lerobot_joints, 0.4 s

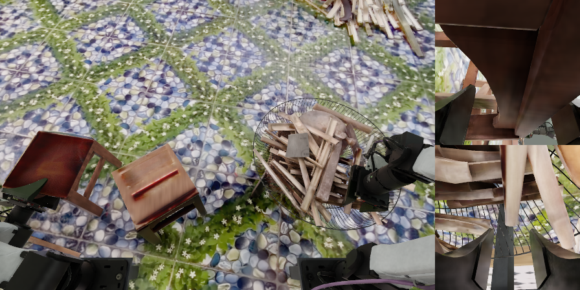R joints -28 96 40 -32 -1 -5, 182 -406 333, 4 -1 -100, -39 -92 -1, 46. L joints 72 174 74 73 87 -62, 268 575 220, 97 -26 -3, 3 0 100, 87. Camera 23 4 986, 47 -1 -88, 0 -100 2
{"right_j1.pos": -27.7, "right_j2.pos": 95.8, "right_j3.pos": 39.6, "right_j4.pos": -31.7, "right_j5.pos": -0.6, "right_j6.pos": -4.9, "right_grip.pos": 53, "left_j1.pos": 71.9, "left_j2.pos": 174.5, "left_j3.pos": 73.7, "left_j4.pos": 72.6, "left_j5.pos": 86.5, "left_j6.pos": -62.4, "left_grip.pos": 100}

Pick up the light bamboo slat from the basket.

{"right_j1.pos": -27.2, "right_j2.pos": 101.9, "right_j3.pos": 37.4, "right_j4.pos": -21.3, "right_j5.pos": -0.1, "right_j6.pos": -4.0, "right_grip.pos": 52, "left_j1.pos": 75.1, "left_j2.pos": 173.2, "left_j3.pos": 71.6, "left_j4.pos": 72.6, "left_j5.pos": 84.3, "left_j6.pos": -62.8, "left_grip.pos": 100}
